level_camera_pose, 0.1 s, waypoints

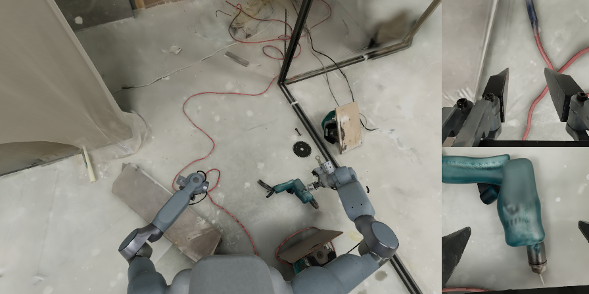R 504 1369 435, -18 97 15, 90 10 42, 101. L -156 1385 389, -13 99 9, 36 -4 93, 36. Camera 1524, 0 90 45, 100 0 0
R626842359482597515590510542101 L461846347487599509536496593036

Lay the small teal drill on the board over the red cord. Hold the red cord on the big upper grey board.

R626842359482597516591510541101 L452847352485599506528498596036
